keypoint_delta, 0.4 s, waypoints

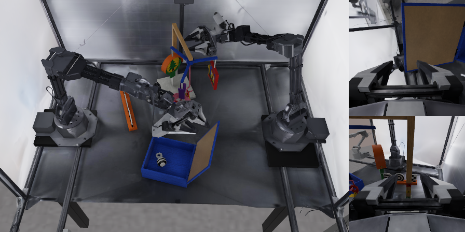R 64 944 1038, -95 -1 -31, -30 -4 95, 50. L 93 912 582, 78 57 -26, -54 82 18, 53. Camera 1206, 0 82 57, 100 0 0

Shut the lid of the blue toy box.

R500500500501500496499500504 L546511486478517508495519504
